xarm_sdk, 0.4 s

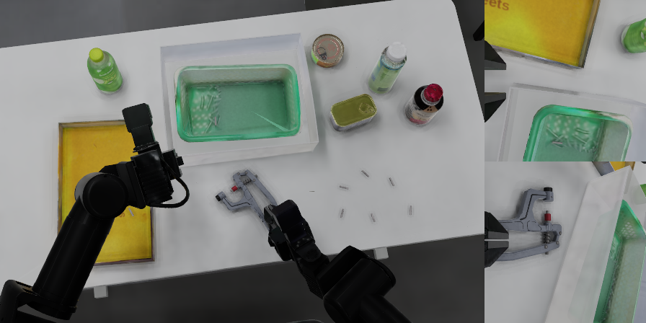R 398 -58 37, 68 35 -64, 45 -89 0, 3. L 506 162 121, 38 -1 -93, 20 -98 9, 24. Camera 144 24 1368, 27 -2 -96, -7 -100 0
right.set_servo_cartesian([398.2, -58.3, 37.1, 179.9, -50.0, 27.1])
right.set_gripper_position(22)
left.set_servo_cartesian([506.3, 162.4, 120.8, 174.2, -21.5, 13.6])
left.set_gripper_position(195)

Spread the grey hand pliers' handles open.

right.set_servo_cartesian([396.7, -58.9, 30.4, 180.0, -49.9, 27.1])
right.set_gripper_position(16)
left.set_servo_cartesian([466.6, 212.1, 95.3, 176.4, -13.7, 19.3])
left.set_gripper_position(211)
